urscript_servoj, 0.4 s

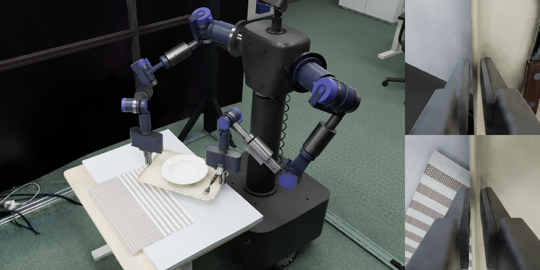R joints 157 -71 -145 -66 59 103 -161, 523 -171 61, 0 -2 -100, -54 84 -1, 7. L joints 62 97 -46 -101 -19 123 -101, 318 143 62, 0 0 -100, 53 -85 0, 8. Camera 1206 1301 1310, -46 -68 -56, -83 56 0
servoj([2.7400, -1.2362, -2.5239, -1.1503, 1.0300, 1.8016, -2.8093]) # right
rq_move(235) # right
servoj([1.0838, 1.6862, -0.8034, -1.7616, -0.3323, 2.1454, -1.7620]) # left
rq_move(234) # left

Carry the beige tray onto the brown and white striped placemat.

servoj([2.7858, -1.2596, -2.4915, -0.9462, 1.0004, 1.7561, -2.7045]) # right
rq_move(255) # right
servoj([0.8235, 1.5544, -0.8769, -1.4325, -0.5230, 1.9615, -1.3417]) # left
rq_move(255) # left
